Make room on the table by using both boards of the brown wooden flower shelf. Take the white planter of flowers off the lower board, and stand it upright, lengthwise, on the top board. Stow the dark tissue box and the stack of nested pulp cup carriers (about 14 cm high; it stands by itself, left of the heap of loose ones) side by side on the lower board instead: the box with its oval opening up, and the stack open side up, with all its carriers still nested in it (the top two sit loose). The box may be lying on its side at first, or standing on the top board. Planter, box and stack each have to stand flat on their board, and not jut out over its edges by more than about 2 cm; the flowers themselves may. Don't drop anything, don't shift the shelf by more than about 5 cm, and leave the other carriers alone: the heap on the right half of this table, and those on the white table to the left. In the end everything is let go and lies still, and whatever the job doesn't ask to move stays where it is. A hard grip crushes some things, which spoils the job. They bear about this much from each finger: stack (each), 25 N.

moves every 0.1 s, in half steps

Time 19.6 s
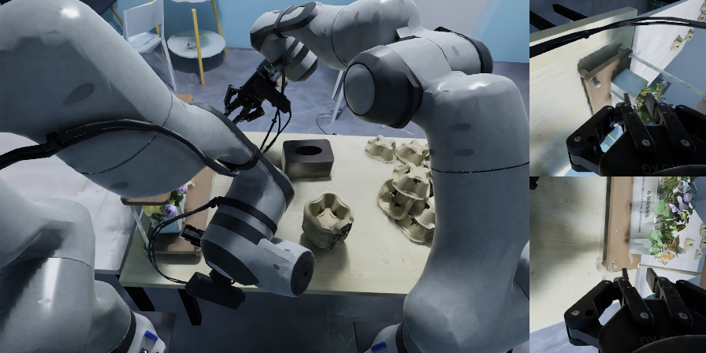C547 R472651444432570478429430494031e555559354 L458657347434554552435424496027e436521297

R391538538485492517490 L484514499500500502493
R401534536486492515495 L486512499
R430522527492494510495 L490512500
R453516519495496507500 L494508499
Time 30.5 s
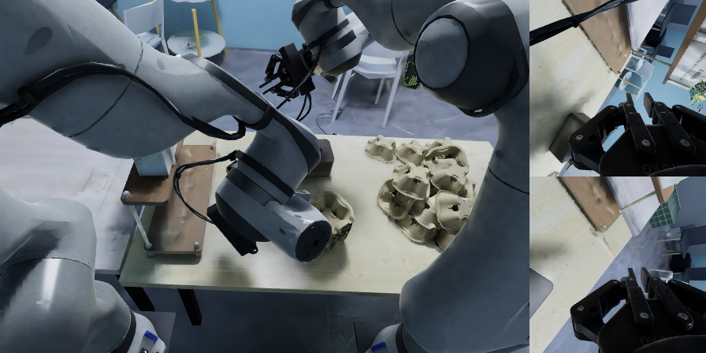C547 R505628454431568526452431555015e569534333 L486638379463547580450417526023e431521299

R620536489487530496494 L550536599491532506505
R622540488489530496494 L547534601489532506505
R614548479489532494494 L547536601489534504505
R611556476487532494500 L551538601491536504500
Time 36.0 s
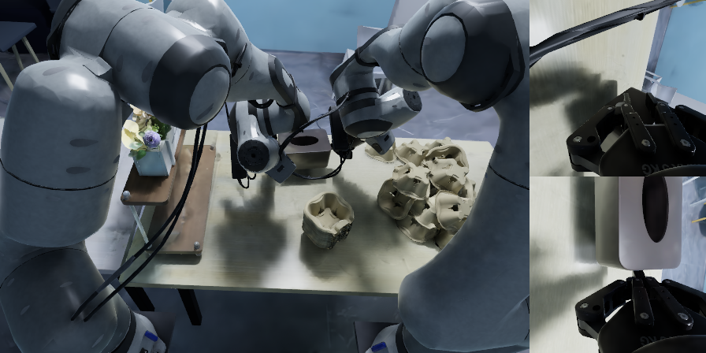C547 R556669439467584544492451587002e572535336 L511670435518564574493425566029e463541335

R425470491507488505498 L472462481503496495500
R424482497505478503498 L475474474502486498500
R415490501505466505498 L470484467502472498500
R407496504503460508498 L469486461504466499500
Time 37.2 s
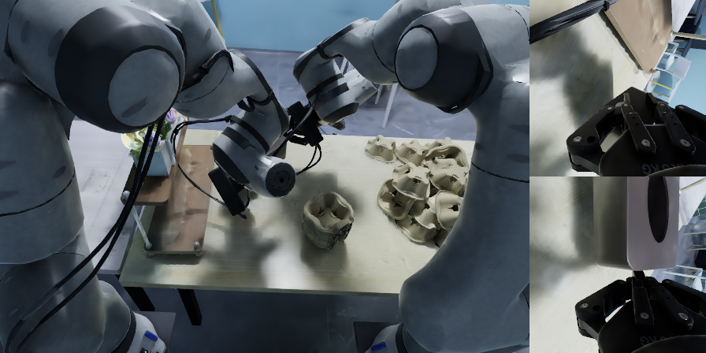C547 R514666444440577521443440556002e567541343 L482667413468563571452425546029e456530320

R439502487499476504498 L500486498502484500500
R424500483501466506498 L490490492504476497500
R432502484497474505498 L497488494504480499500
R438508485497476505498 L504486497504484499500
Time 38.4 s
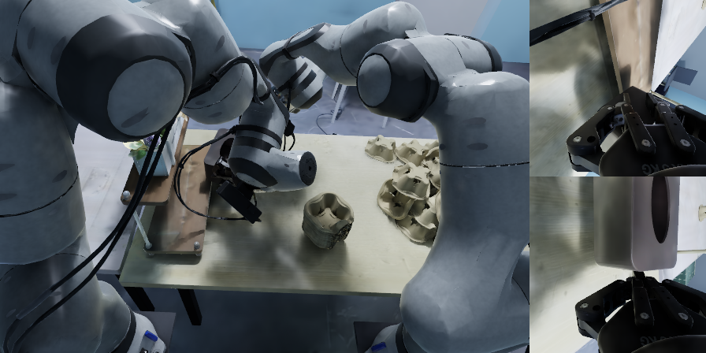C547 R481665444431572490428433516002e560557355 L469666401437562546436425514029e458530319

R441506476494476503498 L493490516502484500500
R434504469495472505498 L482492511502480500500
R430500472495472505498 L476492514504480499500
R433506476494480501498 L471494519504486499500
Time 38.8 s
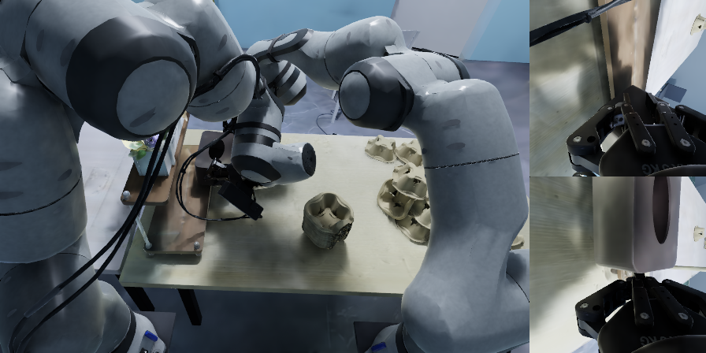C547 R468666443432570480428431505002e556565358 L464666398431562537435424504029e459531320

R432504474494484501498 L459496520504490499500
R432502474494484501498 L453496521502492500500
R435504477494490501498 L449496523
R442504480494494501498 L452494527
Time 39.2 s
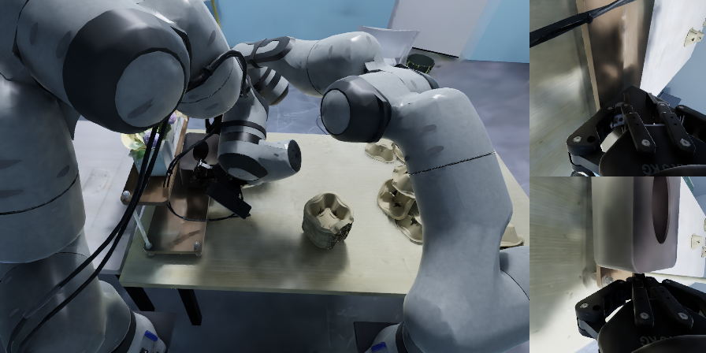C547 R454667442432569476428430501002e550574360 L453667397428562532435424501029e456530321

R451504478494494499498 L458496526504504497500
R470512479494494499498 L476502527504504497500
R484520479494496499498 L492508526504504499500
R496520478494496501498 L503512526
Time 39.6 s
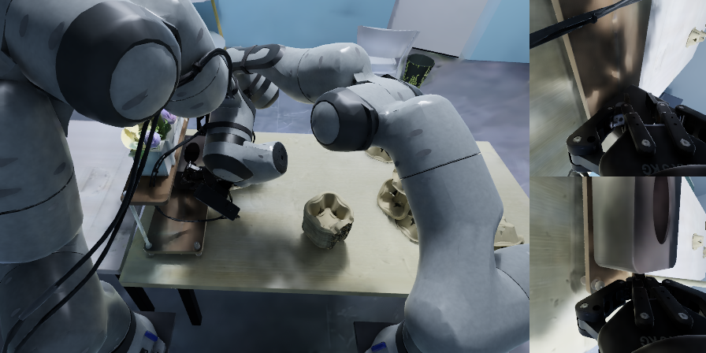C547 R449670442433570475428431501002e547579361 L448670397429562532434425501029e454530322

R496514478496496501498 L501510526
R498506490496496501498 L504500520
R497502494496494501498 L504494511
R498500500496496501498 L505494503
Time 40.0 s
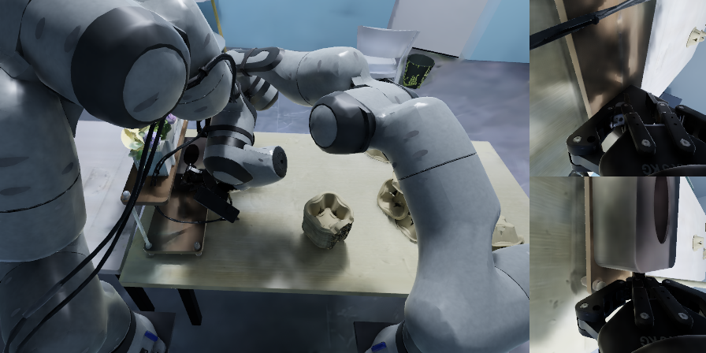C547 R449671442433569474428430500002e547581361 L448671397429562533435424501029e456531323

R498500502 L504494501
R500498510 L501496496
R501496516 L500498488
R503498518 L501500486
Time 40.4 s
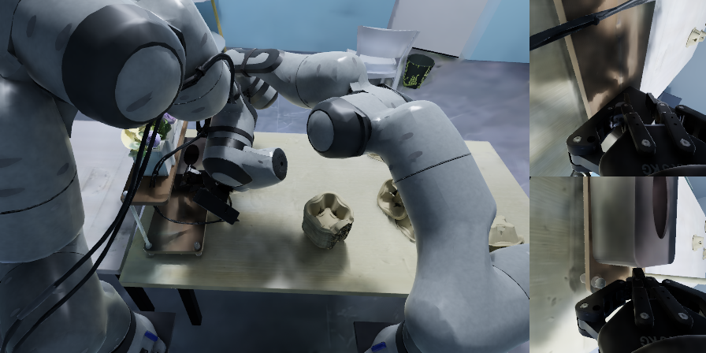C547 R448671444433569473428430501002e546584362 L448671396429562534435424500029e455530322

R504498509 L503498493
R503498504
hold
R502498502
R502498502
R502496502
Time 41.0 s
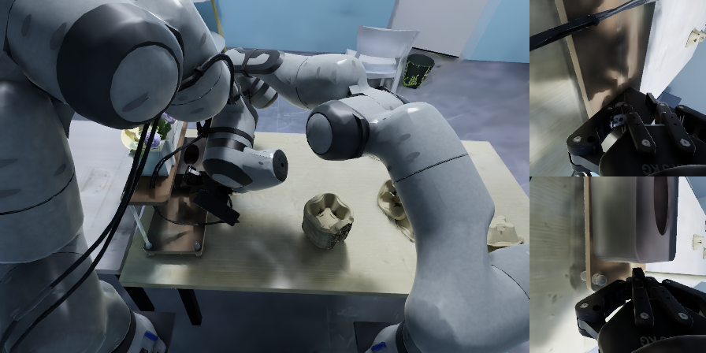C547 R448671445433569473428430501002e546586362 L448670395429562534435424500029e455530321

hold
hold
hold
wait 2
R511488504 L507494495
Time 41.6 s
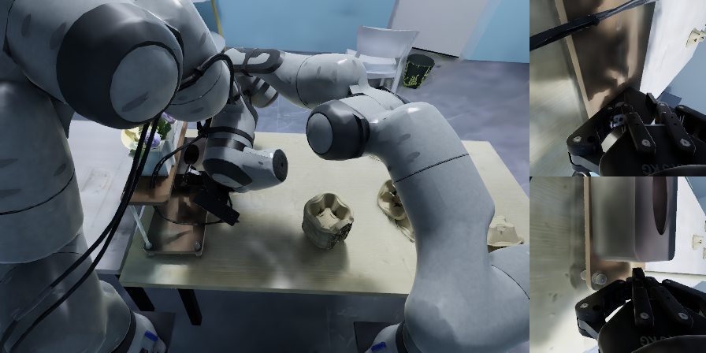C547 R449671445433569473428430501002e547585362 L448670395429562534434425500029e454529321

R522476510 L517488491
R546454518 L531472480
R559442522 L542464472
R557446500503510495498 L551458468500502500500
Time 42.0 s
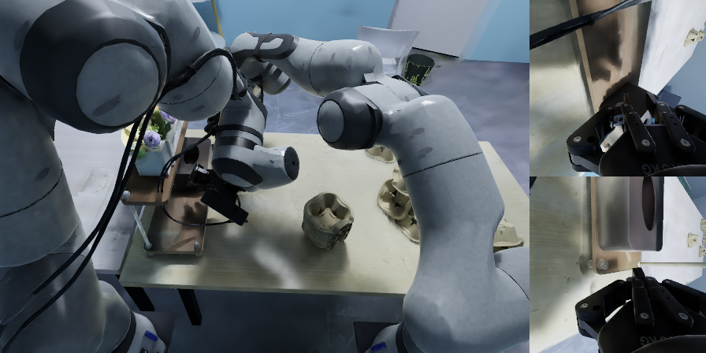C547 R458661449433569474428431502002e551577361 L456664392430562535434425501029e452527317

R537468481505514493498 L529476481
R537470457510522488498 L529478479500504500500
R543472446510530488514 L545478468504514499500
R543480447509524492506 L541478470504514499500
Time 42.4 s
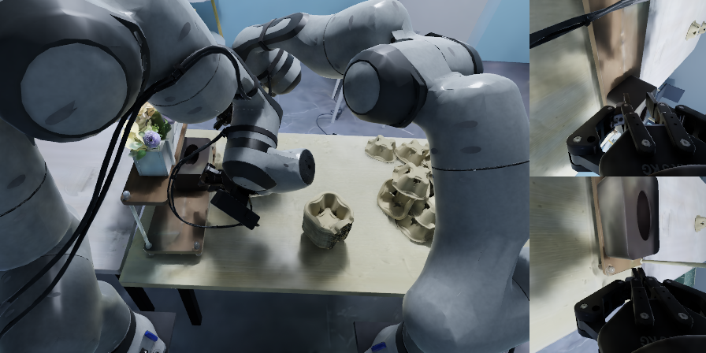C547 R467654441435575489424436510008e556554350 L464659387433562541434425504029e449525313

R542486427510528490500 L539478467506518501500
R565488433507532493500 L540490474506526499500
R599476417505528495500 L558486463509538496500
R613466429499518504500 L555486456509540496500
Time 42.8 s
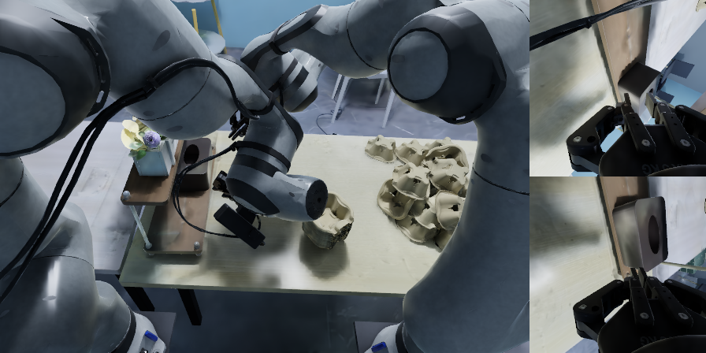C547 R482649426438578504424439523007e561536333 L475656380445560558435425515029e445523307

R616474445496514509500 L549488465507538495500
R614480445494514509500 L552484470503538495500
R611474441495514507500 L555482468501540496500
R609472440495514507505 L555480468499540494500
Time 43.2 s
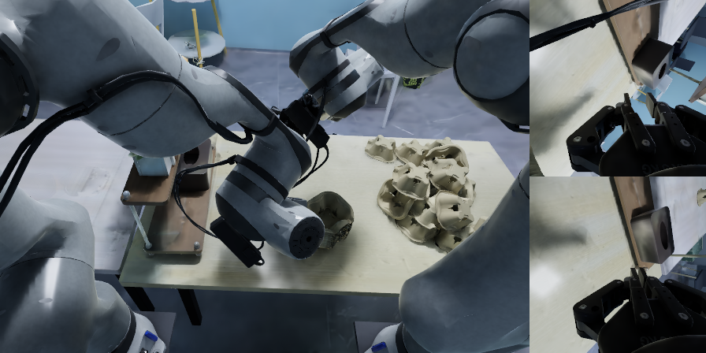C547 R507644415435575508431436534008e571526317 L487652373467560573440427533029e437521302

R609474442495514507505 L556480470499540492500
R611480441496514509505 L559480467499538494495
R609482438496516509500 L565482464501538496495
R607492430497518507500 L576486458508538497495
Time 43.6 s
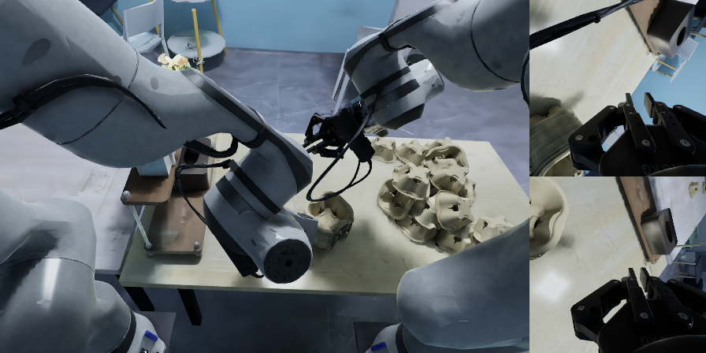C547 R531641402432572513439434544014e577521300 L501648366492561579449429549024e429520298

R605500428499520506500 L581490455512536498500
R598512423499522506500 L583496453516530499500
R596520422501524506500 L583500455520526498500
R582524426501524504505 L574502462518522499500
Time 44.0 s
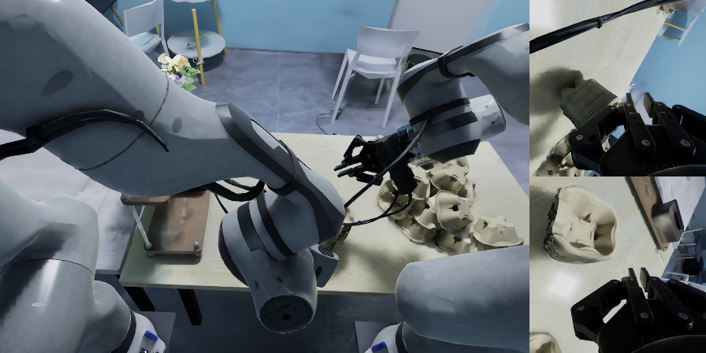C547 R552644386432570524450433555014e579521283 L519647356512551585460424551023e436521297

R573524432503524504505 L561502467514518499500
R551518454502516502505 L541500480510510500500
R535512469502510502500 L528500485508506499500
R515504491 L513504492
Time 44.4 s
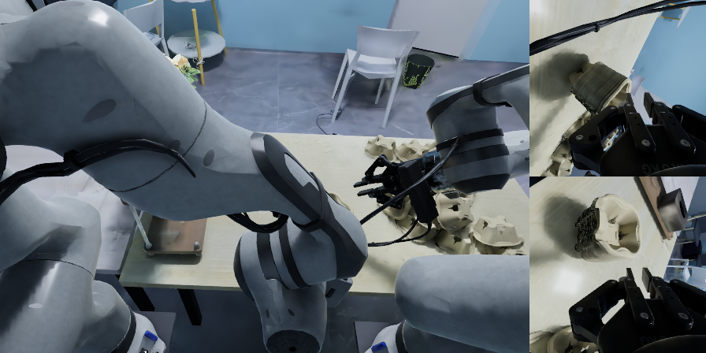C547 R562648376434569531457432559019e579522273 L527646352519545587464420549023e443522297

R506500497 L504502499
hold
hold
hold
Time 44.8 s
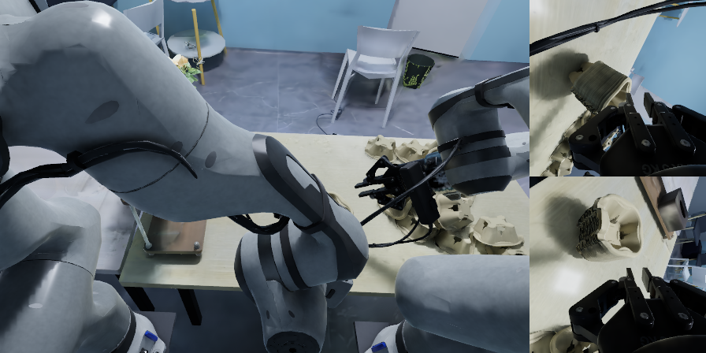C547 R562648376435569532457432559019e579522273 L527646352519544588464420548023e444522297

hold
R496514503 L502518502
R494530503 L503536506
R492556503 L506560509
R493566505 L506568513
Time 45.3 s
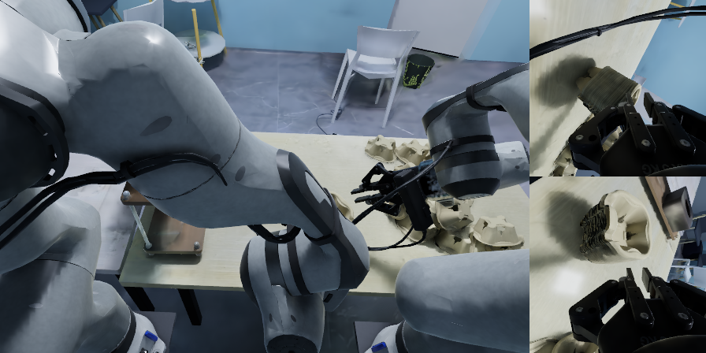C547 R560655376434569531457432559019e581521281 L527655353519545587464420549023e452524298

R493552505 L508550511
R493550505 L506548511
R493554505 L508554511
R494554501 L504552511
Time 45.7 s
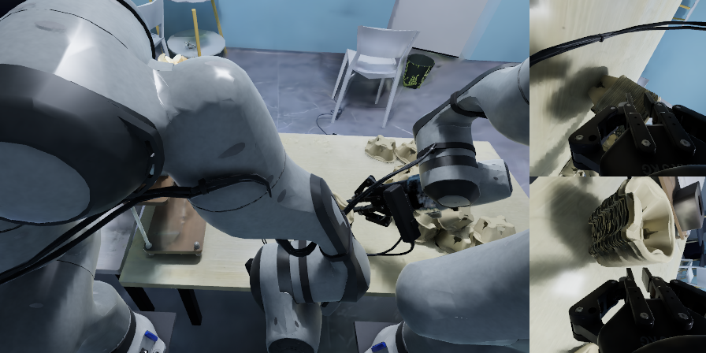C547 R559666376434569531457432559019e582521297 L528667355519545587464420549023e464529301

R497542505 L506542509500502500500
R495530507 L507528507
R489522496 L508520511
R484512493 L515512514
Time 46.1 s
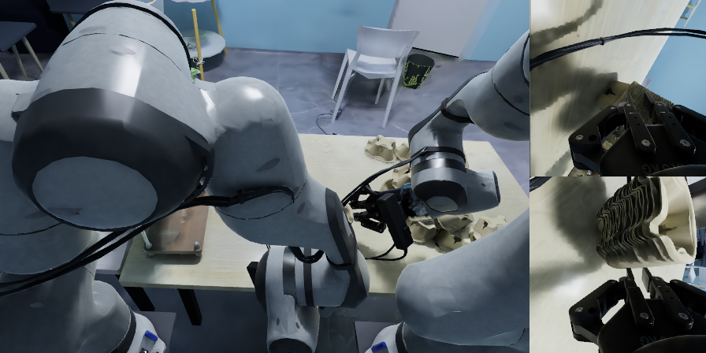C547 R557672376434568532457432559019e582522306 L530672357520545587465420549023e471533302

R482498489 L521498513
R481500485 L516498511
R479484487 L516482509
R478470490 L518468507
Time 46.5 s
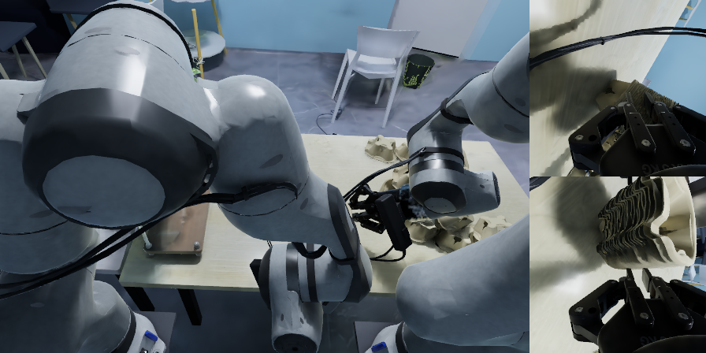C547 R557670376436569533457432559020e581521303 L530671359519545587464420549023e470533303

R478458490 L517454505
R475460486 L516454501
R475480486 L516472501
R477494488 L518488501
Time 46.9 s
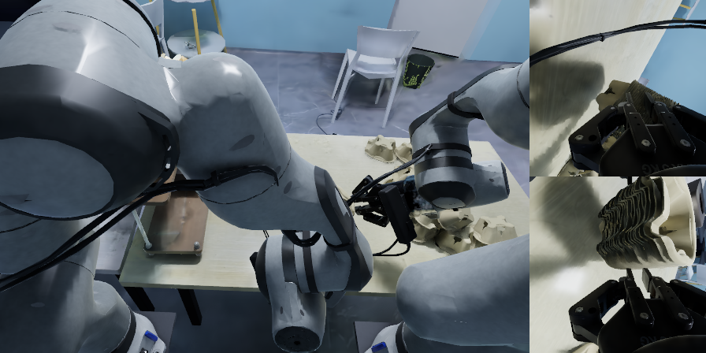C547 R557664375436569534457432559020e581520293 L530665359519545587464420549023e464530302

R477502488 L519496503
R478500490 L519494503
R478500490 L519494503
R478500490 L519494503
R478500490 L519494503
R478500490 L519494503
R478500490 L519494503
R478500490 L519494503
R478500490 L519494503
R478500490 L519494503
R478500490 L519494503
R466490490 L507484505500500500500
R452480492499498504500 L495474505500498502500
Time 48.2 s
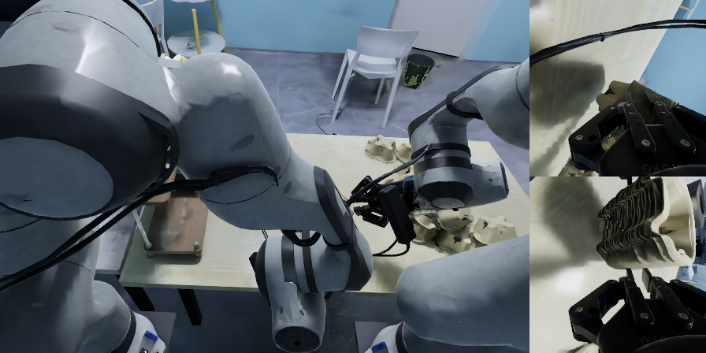C547 R556663375436569533457432559020e581520292 L529665359517546587464420549023e463529302

R422464496498496502500 L464454504499492504500
R400456498498492502500 L446444504497486505500
R379468504498478502500 L431458500495474505500
R370486509498468502500 L429476499495464505500
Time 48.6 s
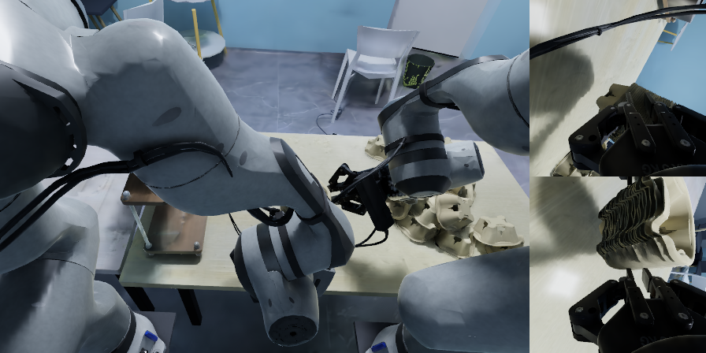C547 R538656378434570529451432554020e578521286 L513658359500549587459421545023e450524300

R364504512496464503500 L431488498497458507500
R364508510496462503500 L433488498497458505500
R365504506496462503500 L433486500496460503500
R365502504496462503500 L432486504494460503500
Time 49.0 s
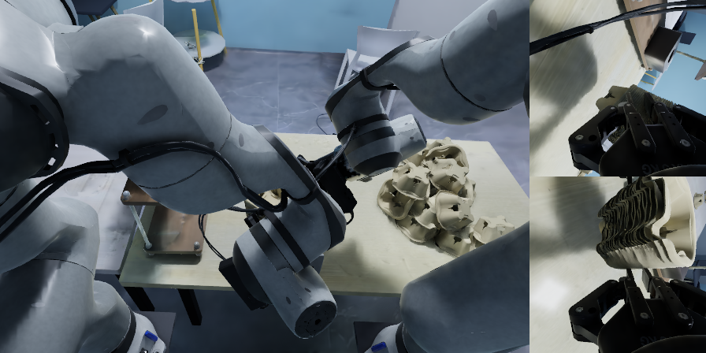C547 R514656383430570511439432540020e573522302 L494658357470552580449420532023e448523299

R362502502496462503500 L428490507494458503500
R364504502496462503500 L431490510494458503500
R366504500496462501500 L431490512494458503500
R367504495496462501500 L431492512492458503500
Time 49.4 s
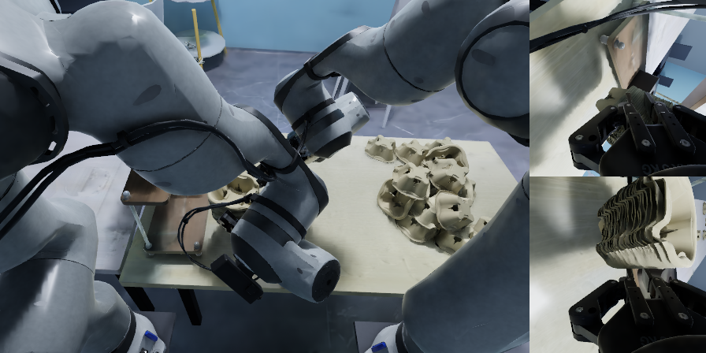C547 R488657387429570493430432522020e565526317 L476657357444554563442420517023e446523301

R371504493496464501500 L428492515494462501500
R376504490496468501500 L428494517496466501500
R388506486496478501500 L428496517498480500500
R397508482496486501500 L428498515498490500500
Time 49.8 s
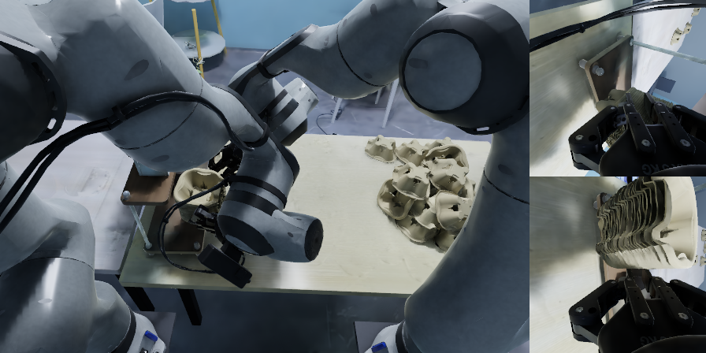C547 R465657389432571481427432509020e557533328 L459658357430555546441420506023e442522302

R411510477494492501500 L431502514
R415510479496496501500 L434502516
R444514480 L460508517
R469518477 L484512515
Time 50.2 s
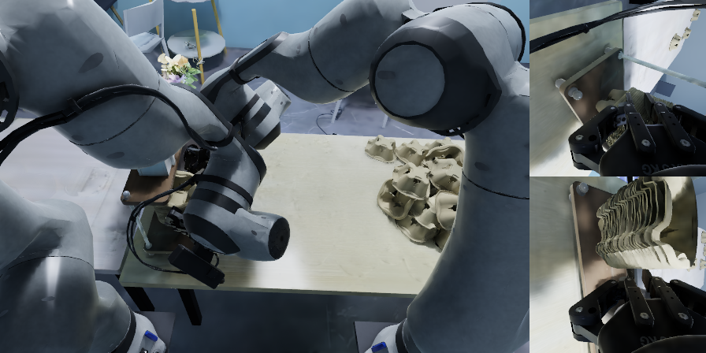C547 R452659389432571481427432508020e552538332 L447660357430556545440420506023e434521301

R490518479494496501500 L505510515
R490516479494496503500 L507508515
R490510490 L507502505
R494504501 L505498495
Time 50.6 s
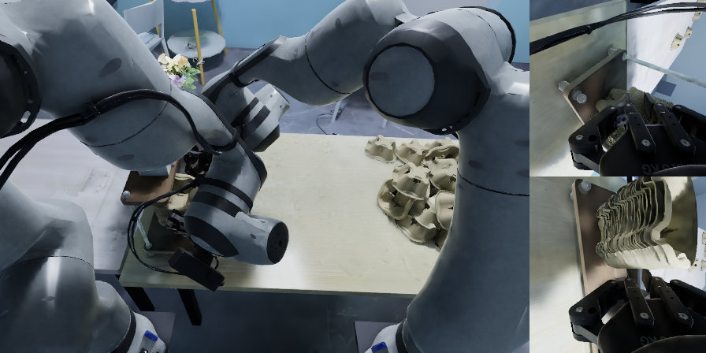C547 R451662389432570479427432508020e551540334 L447662357431556546440420507023e437521302

R496502509 L503496485
R497502517 L498496478
R501504514 L495498483
R499504504 L499498494
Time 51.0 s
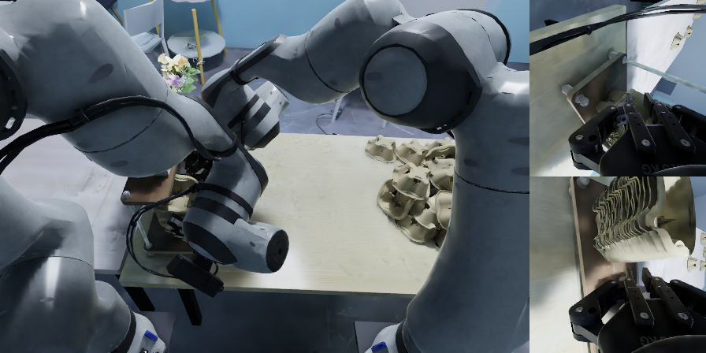C547 R451662392432570478428432509020e551541335 L447662354431556547440420507023e436521301

hold
hold
hold
hold
hold
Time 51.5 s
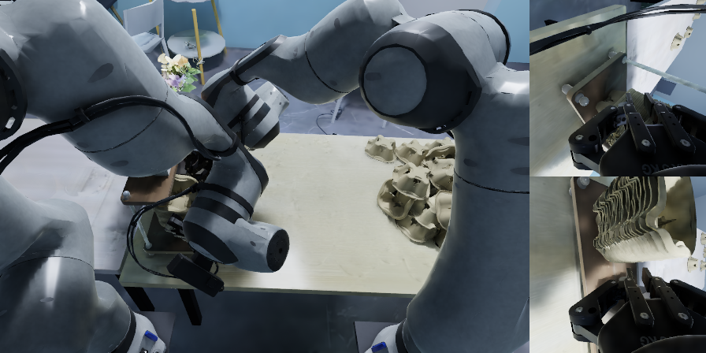C547 R451662391432570478428432509020e551541335 L447662354431556547440420506023e436521301

hold
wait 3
R511490502 L509492492
R519480507 L518486485
R539460513500500500505 L538470473
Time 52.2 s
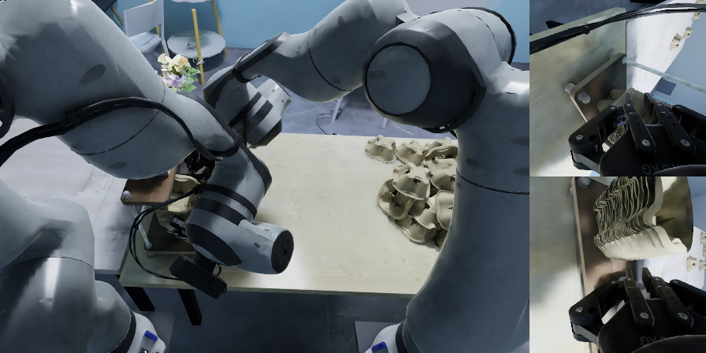C547 R453659393432570478428431508020e553539334 L450660352431556547440420507023e435521300

R551448515500500500505 L549462465
R560442516500500500507 L556454461500500500506
R561442513 L556454459500500500506
R567444512500498498511 L561456467500498500512
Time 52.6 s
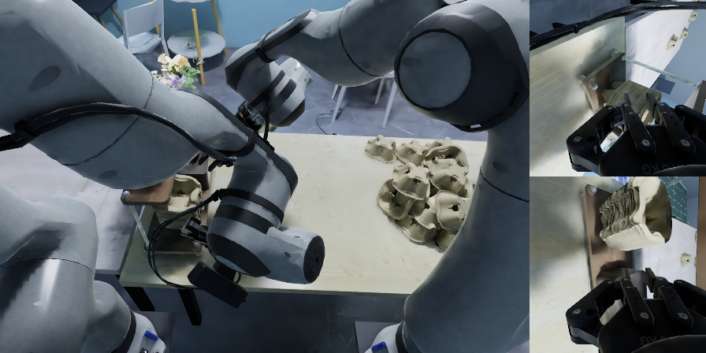C547 R465648397432570478428431508029e559533328 L461650344432556547439421507030e432520297

R573446509500498498508 L568454473500498502507
R573454501498500500515 L573458487500500502515
R573460497498500500509 L572464495500500502510
R556474496500500500511 L551476499500500500511
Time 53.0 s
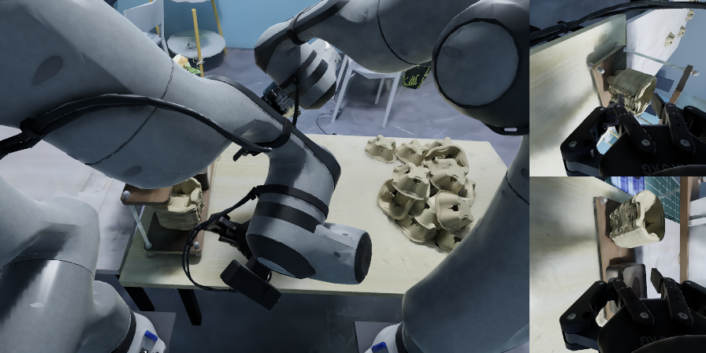C547 R480638398432570478427432509046e565528321 L476642341432556547440421507046e436521297

R538480495 L535484502
R515494493 L513496502
R506498497 L504500501
hold
